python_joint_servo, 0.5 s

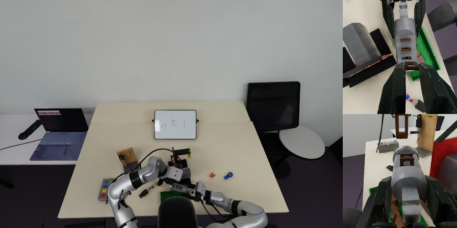R joints -48 -82 89 -19 63 -40 20, 229 -46 118, 32 94 -7, 95 -33 -3, 36. L joints -102 49 -62 -8 -35 49 -80, 243 5 191, -15 -41 -90, -92 39 -2, 15. Camera -55 12 1009, 67 -2 -75, -5 -100 -2
right.servo_j([-0.834, -1.432, 1.553, -0.325, 1.103, -0.705, 0.342])
right.gripper.move(0.036)
left.servo_j([-1.785, 0.847, -1.084, -0.140, -0.617, 0.860, -1.389])
left.gripper.move(0.015)

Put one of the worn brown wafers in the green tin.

right.gripper.move(0.000)
left.servo_j([-1.771, 1.012, -1.146, -0.346, -0.582, 0.432, -1.385])
left.gripper.move(0.000)
